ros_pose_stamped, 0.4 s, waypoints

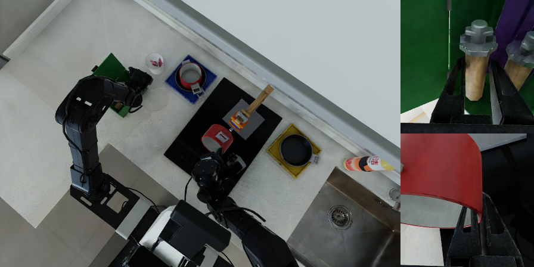R 326 22 140, 74 17 -64, -22 -85 -48, 5. L 309 496 60, 3 70 -72, 7 -72 -69, 21. Camera 235 47 900, 14 9 -99, 56 -83 0
right_pose: {position: {x: 0.3265, y: 0.0224, z: 0.1398}, orientation: {x: -0.884, y: 0.202, z: -0.379, w: 0.184}}
right_gripper: {position: 0.0045}
left_pose: {position: {x: 0.3094, y: 0.4957, z: 0.0598}, orientation: {x: -0.926, y: -0.028, z: -0.025, w: 0.376}}
left_gripper: {position: 0.0208}

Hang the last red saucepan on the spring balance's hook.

right_pose: {position: {x: 0.3305, y: 0.0130, z: 0.1438}, orientation: {x: -0.877, y: 0.210, z: -0.410, w: 0.140}}
right_gripper: {position: 0.0000}
left_pose: {position: {x: 0.3094, y: 0.4957, z: 0.0598}, orientation: {x: -0.926, y: -0.028, z: -0.028, w: 0.376}}
left_gripper: {position: 0.0000}
